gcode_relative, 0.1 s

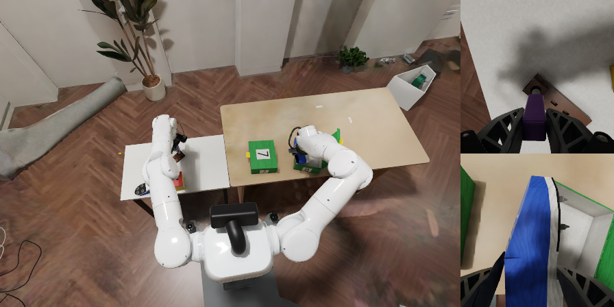R 488 -399 135, 24 -12 -96, 10 -98 14, 54. L 598 285 104, 8 0 -100, -98 18 -8, 20. Camera -127 11 1316, 48 -2 -88, -8 -100 -2

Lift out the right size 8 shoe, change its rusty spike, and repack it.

T1 G91 G1 X0.1 Y-12.4 Z-1.4 A-0.7 B0.8 C-3.7 S13.3
T2 G91 G1 X0.0 Y0.0 Z0.0 A0.0 B0.0 C0.0 S0.0
